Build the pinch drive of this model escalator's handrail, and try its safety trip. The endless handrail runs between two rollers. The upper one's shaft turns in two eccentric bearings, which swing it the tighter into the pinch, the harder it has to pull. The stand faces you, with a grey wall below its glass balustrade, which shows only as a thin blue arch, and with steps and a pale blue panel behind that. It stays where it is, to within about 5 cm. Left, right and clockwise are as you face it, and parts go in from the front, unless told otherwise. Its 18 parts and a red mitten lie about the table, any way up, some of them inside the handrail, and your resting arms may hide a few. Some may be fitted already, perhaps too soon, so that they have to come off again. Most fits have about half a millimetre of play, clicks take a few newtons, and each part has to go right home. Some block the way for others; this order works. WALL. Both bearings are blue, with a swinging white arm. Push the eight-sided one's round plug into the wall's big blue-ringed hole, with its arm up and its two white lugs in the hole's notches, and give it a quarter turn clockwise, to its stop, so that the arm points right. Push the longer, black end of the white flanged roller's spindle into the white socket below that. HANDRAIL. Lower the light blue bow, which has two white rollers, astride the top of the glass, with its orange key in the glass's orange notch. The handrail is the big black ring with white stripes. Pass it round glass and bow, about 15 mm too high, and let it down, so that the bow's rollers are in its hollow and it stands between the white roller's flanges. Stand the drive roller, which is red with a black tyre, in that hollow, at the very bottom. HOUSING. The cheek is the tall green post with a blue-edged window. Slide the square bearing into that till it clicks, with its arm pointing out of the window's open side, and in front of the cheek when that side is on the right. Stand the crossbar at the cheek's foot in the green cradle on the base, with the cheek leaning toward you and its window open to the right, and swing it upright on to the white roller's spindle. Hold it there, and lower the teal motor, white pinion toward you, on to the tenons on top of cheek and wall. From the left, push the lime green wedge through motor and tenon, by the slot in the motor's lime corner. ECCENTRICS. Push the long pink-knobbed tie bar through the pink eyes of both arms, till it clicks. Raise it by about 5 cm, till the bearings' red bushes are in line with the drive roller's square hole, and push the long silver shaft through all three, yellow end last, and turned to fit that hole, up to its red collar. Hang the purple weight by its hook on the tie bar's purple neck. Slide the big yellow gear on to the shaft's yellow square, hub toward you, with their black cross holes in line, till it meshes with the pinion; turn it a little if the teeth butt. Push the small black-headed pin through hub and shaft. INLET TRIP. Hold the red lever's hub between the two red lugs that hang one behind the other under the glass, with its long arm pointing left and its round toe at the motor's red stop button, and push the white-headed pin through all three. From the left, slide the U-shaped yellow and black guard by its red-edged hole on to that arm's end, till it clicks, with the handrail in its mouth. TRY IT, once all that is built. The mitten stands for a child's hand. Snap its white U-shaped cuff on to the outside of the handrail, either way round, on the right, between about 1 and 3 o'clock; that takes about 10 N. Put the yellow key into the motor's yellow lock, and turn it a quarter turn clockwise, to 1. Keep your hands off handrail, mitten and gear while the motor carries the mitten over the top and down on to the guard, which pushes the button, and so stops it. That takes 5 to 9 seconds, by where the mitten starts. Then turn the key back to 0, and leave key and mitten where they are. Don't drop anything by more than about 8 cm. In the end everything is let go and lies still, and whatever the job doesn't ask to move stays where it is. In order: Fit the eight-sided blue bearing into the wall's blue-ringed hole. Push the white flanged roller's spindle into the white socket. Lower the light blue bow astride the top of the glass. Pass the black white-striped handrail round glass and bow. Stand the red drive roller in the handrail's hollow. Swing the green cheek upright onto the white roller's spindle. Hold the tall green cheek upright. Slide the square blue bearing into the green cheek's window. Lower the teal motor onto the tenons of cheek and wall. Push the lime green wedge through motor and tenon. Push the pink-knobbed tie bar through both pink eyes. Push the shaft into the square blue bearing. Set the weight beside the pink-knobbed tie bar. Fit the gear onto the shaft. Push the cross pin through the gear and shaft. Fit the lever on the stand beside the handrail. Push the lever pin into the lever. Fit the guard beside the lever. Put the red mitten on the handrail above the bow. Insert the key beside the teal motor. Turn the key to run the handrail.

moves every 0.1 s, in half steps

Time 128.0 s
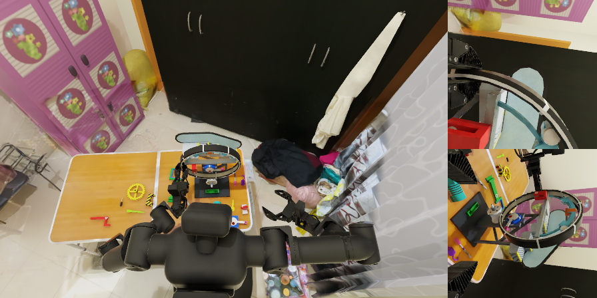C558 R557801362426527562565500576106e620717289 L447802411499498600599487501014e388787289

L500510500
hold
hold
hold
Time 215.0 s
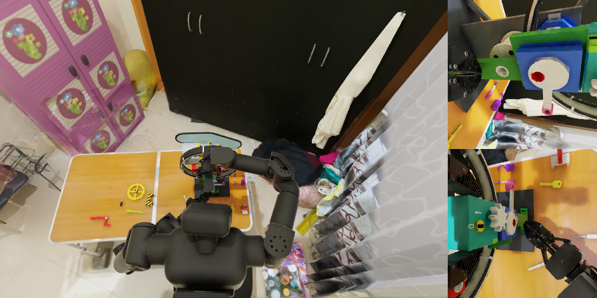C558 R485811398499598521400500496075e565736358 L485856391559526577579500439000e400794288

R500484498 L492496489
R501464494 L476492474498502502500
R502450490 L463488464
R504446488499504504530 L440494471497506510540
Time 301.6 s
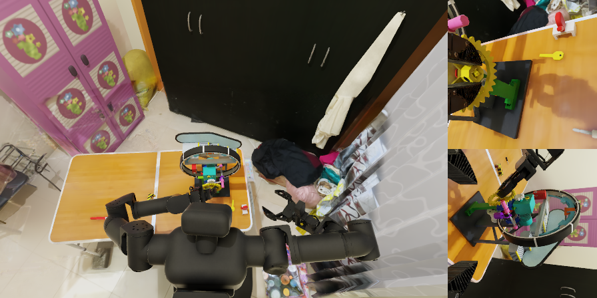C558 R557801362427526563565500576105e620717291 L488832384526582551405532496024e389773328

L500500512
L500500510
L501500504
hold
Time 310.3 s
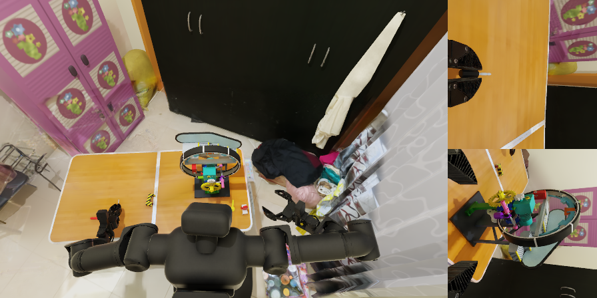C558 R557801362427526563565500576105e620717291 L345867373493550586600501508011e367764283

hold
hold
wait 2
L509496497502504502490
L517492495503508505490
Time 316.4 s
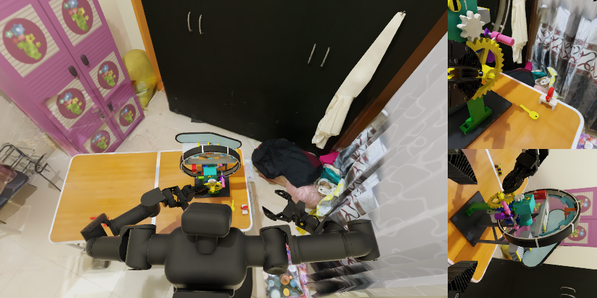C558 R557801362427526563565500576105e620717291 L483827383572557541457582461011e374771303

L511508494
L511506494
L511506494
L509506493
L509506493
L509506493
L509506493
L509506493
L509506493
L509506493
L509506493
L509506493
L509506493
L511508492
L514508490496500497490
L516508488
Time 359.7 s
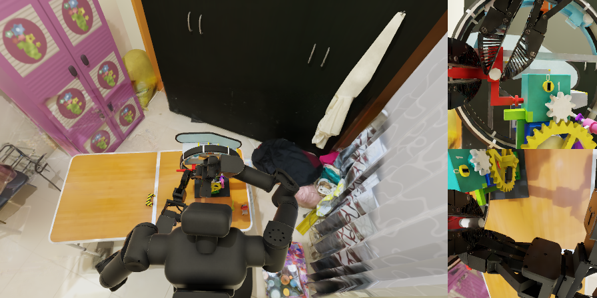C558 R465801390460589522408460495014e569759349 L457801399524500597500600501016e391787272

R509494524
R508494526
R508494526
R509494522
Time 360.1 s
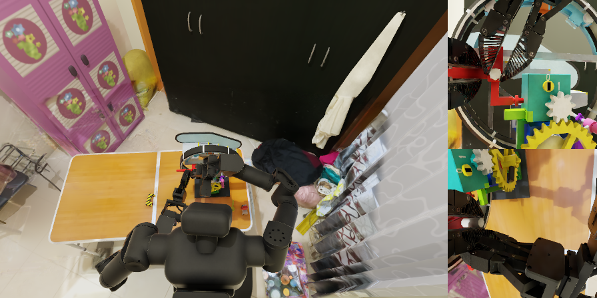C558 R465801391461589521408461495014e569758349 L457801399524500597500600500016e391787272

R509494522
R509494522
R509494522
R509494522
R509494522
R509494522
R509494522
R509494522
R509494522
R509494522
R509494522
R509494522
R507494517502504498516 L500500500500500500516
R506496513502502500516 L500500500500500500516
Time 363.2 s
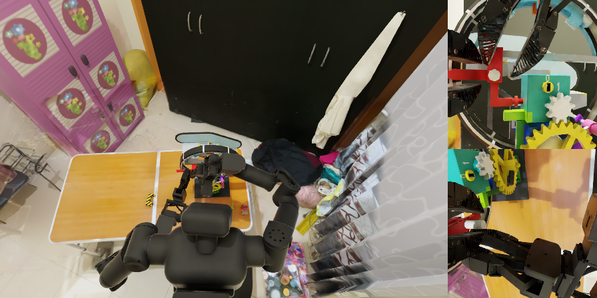C558 R467798389461590521408461495028e571757349 L457801399525499597500600501030e390787272

R524448491499504504540
R528454490497506508540
R543478486489516517540 L499500494
R555496484482526524540 L498500488
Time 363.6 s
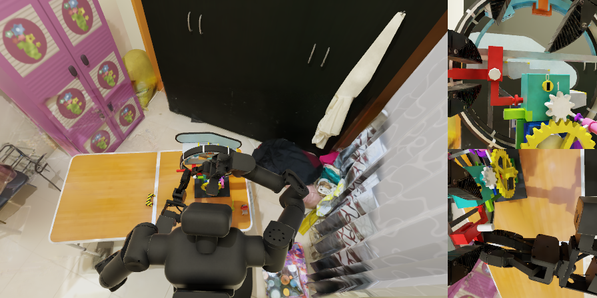C558 R474791387455587520412453506074e580757344 L457801398525499597500600501030e390786271

R570510476475532529537 L493498469
R577508475474536535525 L489496454
R587512473470540536512e595524383 L483506451496500501540
R589514471468542538500e592508373 L479510454492500501540
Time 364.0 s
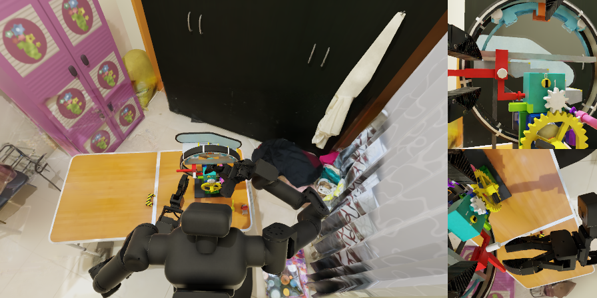C558 R490792382438577517433437539106e599761324 L454802389525501597499600499049e385781266

R591516472470544538500 L460528472480500501540
R593518472470544536500 L445548488467502501540
R594518470468542536500 L430558497457504504535
R596520470466542535500 L423564500451504505523
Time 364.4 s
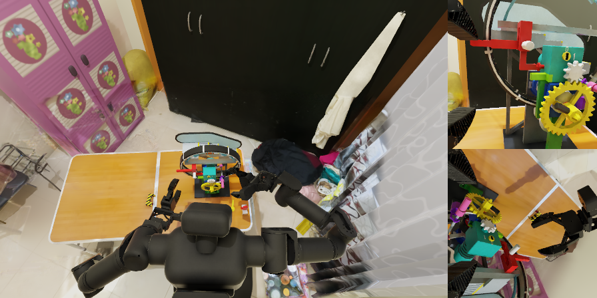C558 R508793376423560524471434569106e615748300 L442814386526529592499596470098e374769268

R598522470467542533500 L412568505448506506511
R598526470467540533500 L406574504445506506500
R598528469467540533500 L400576507444504508500
R600532469465542533500 L400578507444504508500
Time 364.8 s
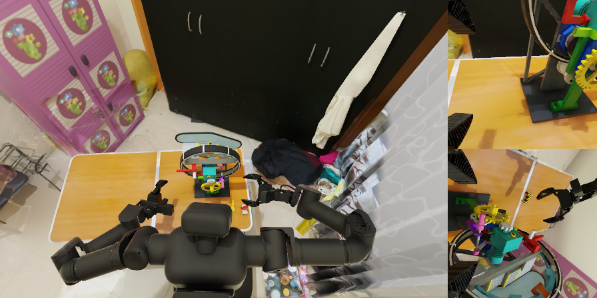C558 R526795371417543536512450586105e620722292 L424833385529566569494573432105e363753278

R598530467464542535500 L396578508442504507500
R596526468466542535500e495464507 L395574514445504506500
R592526470469540534500e497482508 L396574516446504506500
R588526469469538532500 L401576515446504506500
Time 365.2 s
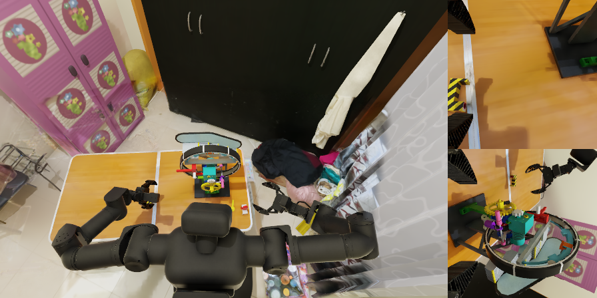C558 R545798366420530552548478585105e620715293 L403851383528591532488536407105e362753291

R577522473473534530500 L414568517451502503500
R566518476476528525500 L424558521457500504500
R543514484483518516500 L440546519467500503500
R524510490491510509500 L457536518476500500500
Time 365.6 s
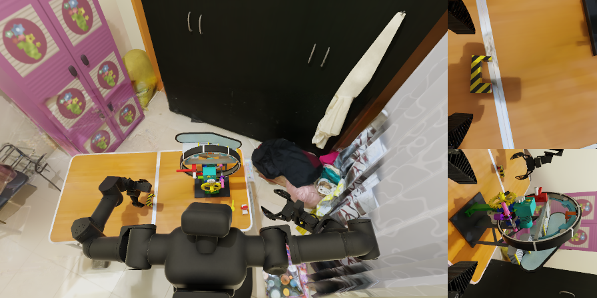C558 R555801362426527561563498578105e620716292 L389862384526596504486508401105e370766303

R510502498497506504500 L472522512484500502500
R504502499 L486510510492500501500
L497502508
hold
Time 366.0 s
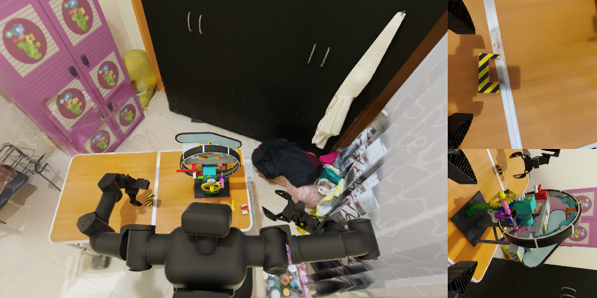C558 R557801362427527563565500576105e620716292 L385865385526596496486500401105e375769311

hold
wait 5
L504516499
L508532499
L515552496
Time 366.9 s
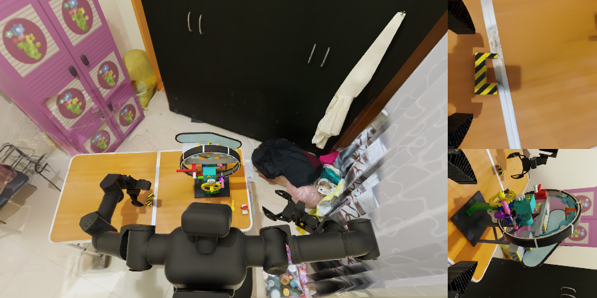C558 R557801362427526563565500576105e620716292 L387870385526597496485500401105e377771312

L518564499
L512542498
L508528499
L504532501
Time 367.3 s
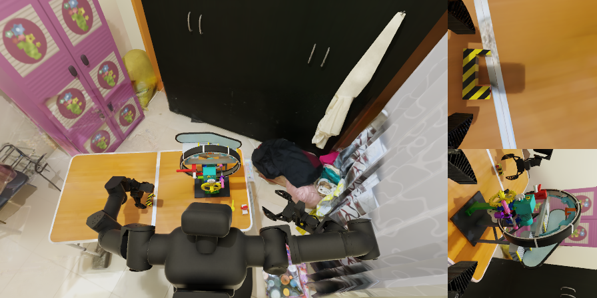C558 R557801362427526563565500576105e620716292 L389879385526597496486500401105e382774316

L509530497
L504518499
L500506502
hold
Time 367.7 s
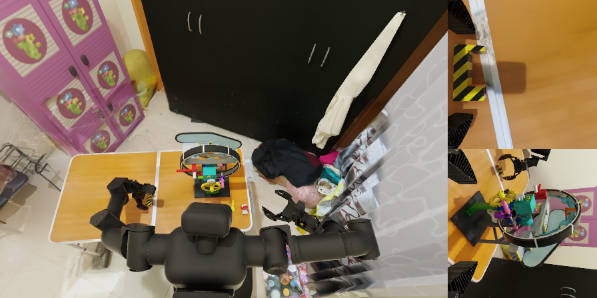C558 R557801362427526563565500576105e620716292 L390882385526596496486500401105e384775318

L500500502500498500460
L500500502500498500460
L502500502500500500460
L502500500500500500460
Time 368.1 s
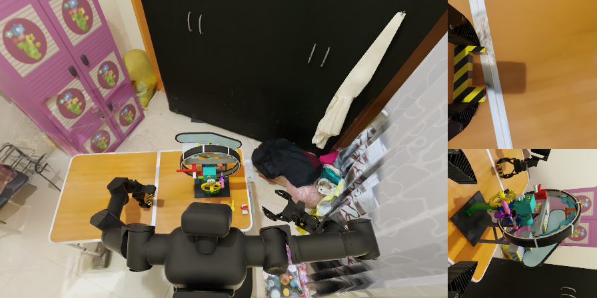C558 R557801362427526563565500576105e620716292 L390882385526596496486500401074e384776318

L500500500500500500460
L498500500500500500460
L498500498500500500460
L498490500
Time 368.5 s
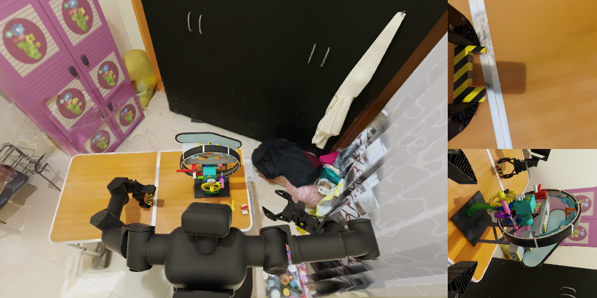C558 R557801362427526563565500576105e620716292 L390882385526596496486500401074e383775317

L498480500
L492452501
L490428500
L488432502
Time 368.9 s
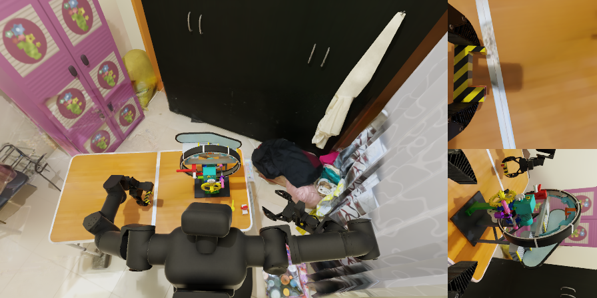C558 R557801362427526563565500576105e620716292 L388871385526596496486500401074e378772313

L494448501
L498474498
L498492500
hold
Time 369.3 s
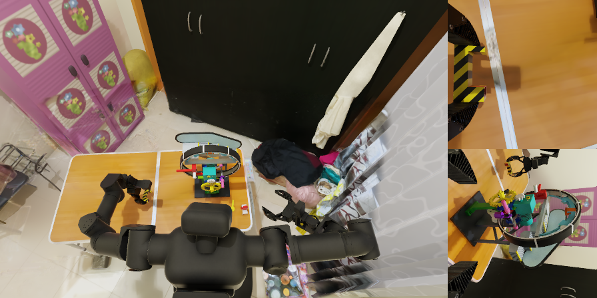C558 R557801362427526563565500576105e620716292 L388866385526597497486500401074e375770310

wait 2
L506492501
L512482504498498500490
L530454513498494498490
L547430521497492495490
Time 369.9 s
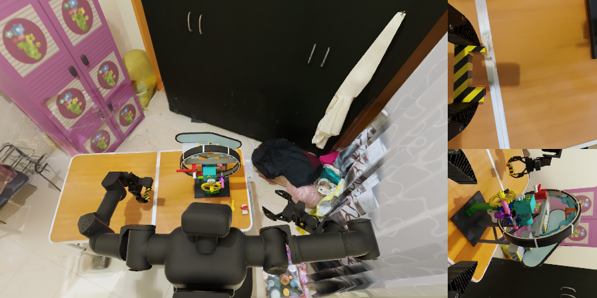C558 R557801362427526563565500576105e620716292 L392860387527596495489498401074e374769310

L562408530497492495490
L569396535497492495490
L577384540497492493490
L580380543497490493490
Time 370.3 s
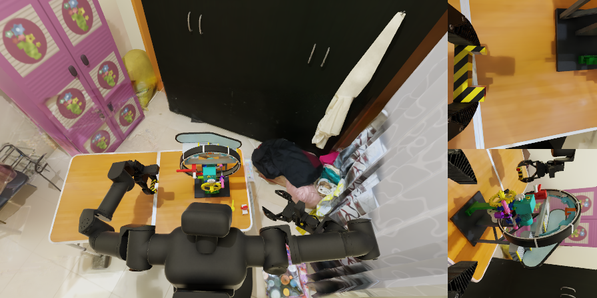C558 R557801362427526563565500576105e620716292 L406839392531595492497492400074e374767313

L584378545497490493490
L582380545497490493490
L577390540499490494490e514472557
L569396537499492494490e509462558
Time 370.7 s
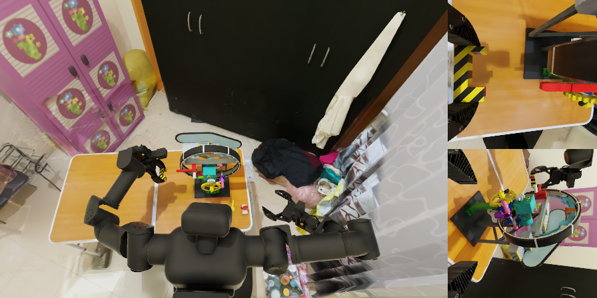C558 R557801362427526563565500576105e620716292 L420819399536593491504489401074e378765322

L556416529498494498490
L555434525498496498490
L545464513
L533484509e499474518
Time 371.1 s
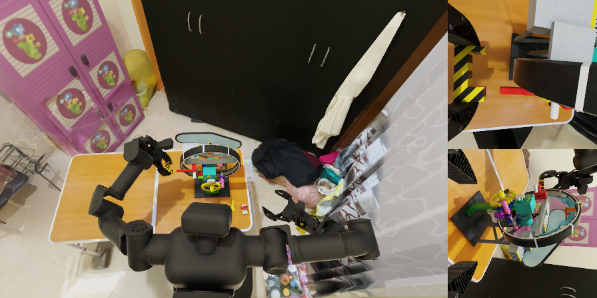C558 R557801362427526563565500576105e620716292 L432806403538592490507487401074e381761331

L520496503e488470510
L506496503
L504498501
hold
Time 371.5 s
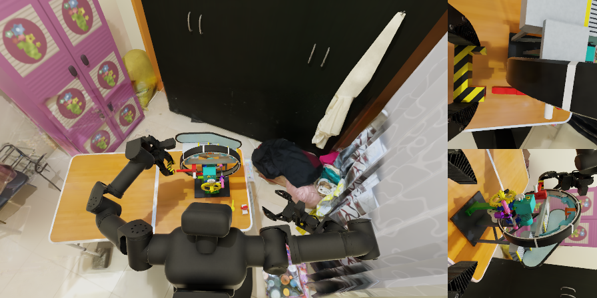C558 R557801362427526563565500576105e620716292 L434805403538592490507487401074e380758332

hold
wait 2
L501496504509500507490
L503496507516502515490
L503496505516506517490
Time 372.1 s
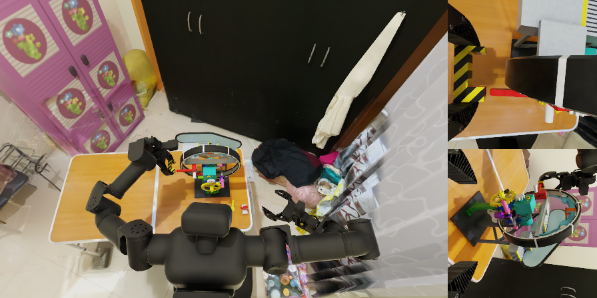C558 R557801362427526563565500576105e620716292 L434805404531595497507494400074e380757332

L503496505516506517490e486472502
L502498502511504510490e486474502
L496498497
L498500498
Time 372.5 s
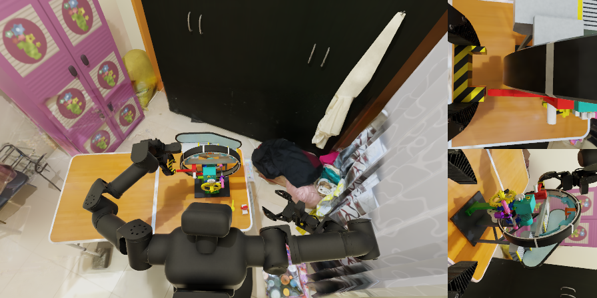C558 R557801362427526563565500576105e620716292 L434805405526597502505501400074e378754333

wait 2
L502500500
L508500499
L512500500
L514500500e500484510
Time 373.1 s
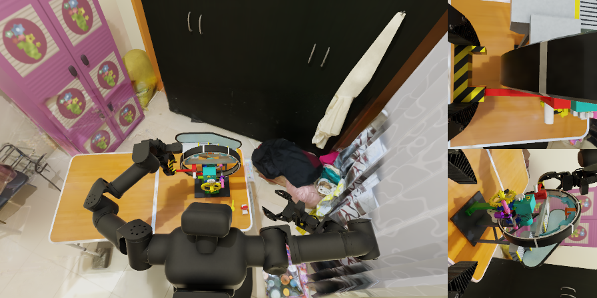C558 R557801362427526563565500576105e620716292 L436805405526596502505501400074e379754333

L512500502e498480510
L508498501
L510500502
L510500502
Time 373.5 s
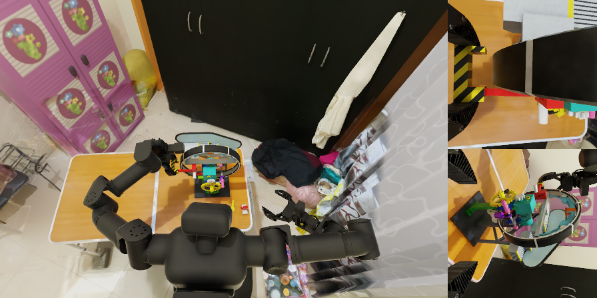C558 R557801362427526563565500576105e620716292 L438805405526597502505501400074e379751335

L504498501
Le497490504
hold
hold
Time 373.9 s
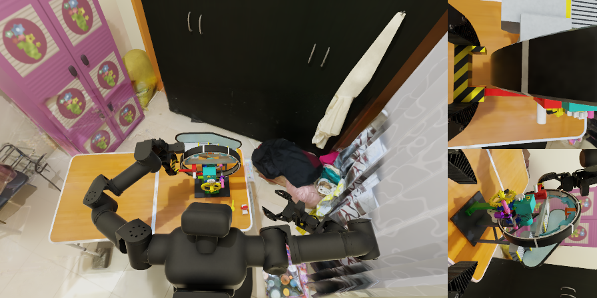C558 R557801362427526563565500576105e620716292 L439804405526597502505501400074e379751335

hold
hold
L508502499
L514502500
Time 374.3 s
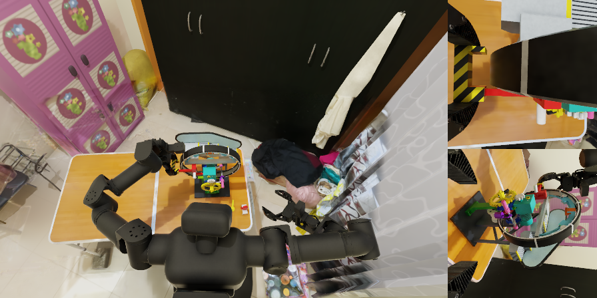C558 R557801362427526563565500576105e620716292 L439805405526597502505500400074e379751335

L520500501
L522498503
L516498502
L514498502e502486510
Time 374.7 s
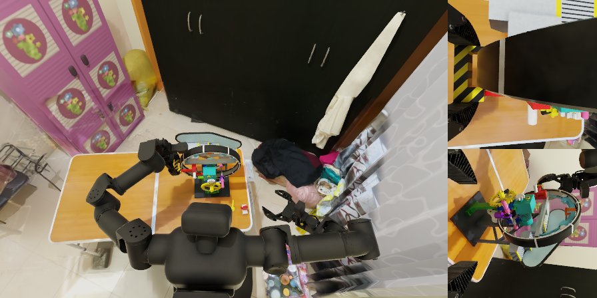C558 R557801362427526563565500576105e620716292 L443805405526597502505501400074e381751337

L512498502e502484510
L512498502
L510498502
L514498502
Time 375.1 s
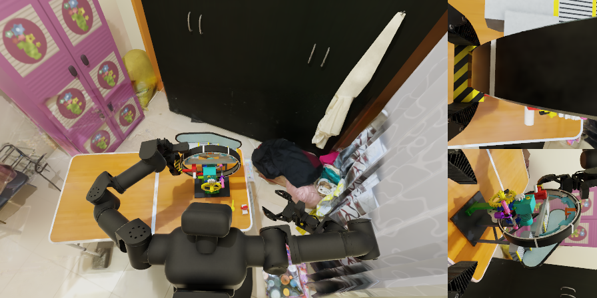C558 R557801362427526563565500576105e620716292 L443805405525597502506500400074e381749338

L518498503
L522498503
L522496503
L520496501
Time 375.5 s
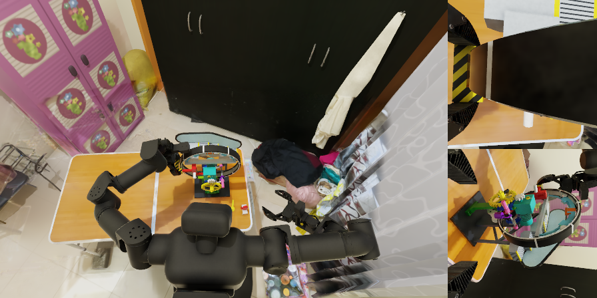C558 R557801362427526563565500576105e620716292 L444805405525597502507500400074e382750339

L520494501
L520494501
L520494501
L520494501
L520494501
L520494501
L520494501
L520494501
L520494501
L520494501
L520494501
L522494499501506496490
L527492496501508494490
L529492496501508494490
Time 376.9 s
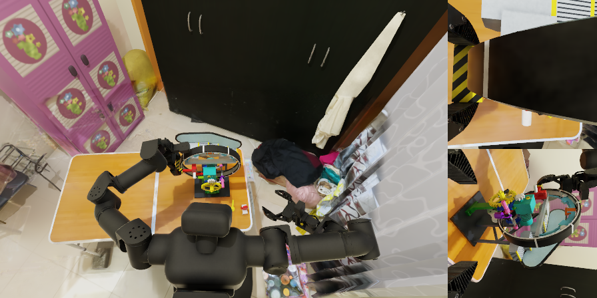C558 R557801362427526563565500576105e620716292 L444805405526597501506500400074e382750339

L525492498501506496490
L519496497
L519496497500506498490
L519496497500506498490
